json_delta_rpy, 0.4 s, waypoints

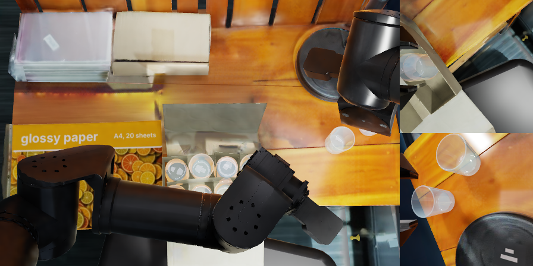R 435 -289 98, -13 -35 -93, 94 -33 -1, 50. L 261 -60 85, 0 -1 -100, -83 56 0, 48. Camera 156 39 990, 23 2 -97, 9 -100 0

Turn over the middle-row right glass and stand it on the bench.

{"right": {"position": {"x": 1.6, "y": -0.1, "z": 7.8}, "rotation": {"roll": 0.0, "pitch": -0.2, "yaw": -0.1}}, "left": {"position": {"x": 0.0, "y": -0.2, "z": 0.2}}}
